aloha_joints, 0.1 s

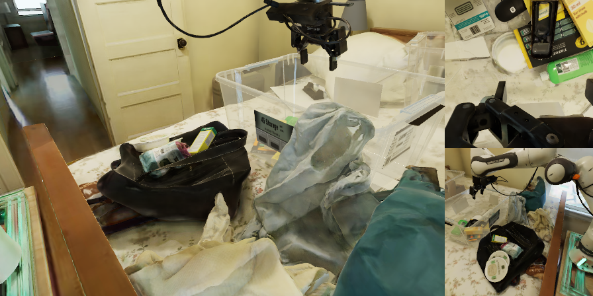R joints -4 49 6 -59 -6 119 -1, 826 -9 300, 23 0 -97, -5 100 -2, 87. Camera 196 -546 520, 45 74 -50, 84 -54 -4
[-0.073, 0.855, 0.108, -1.023, -0.099, 2.072, -0.016, 0.99]

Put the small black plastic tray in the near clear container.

[-0.079, 0.816, 0.114, -1.080, -0.088, 2.054, -0.015, 1.00]
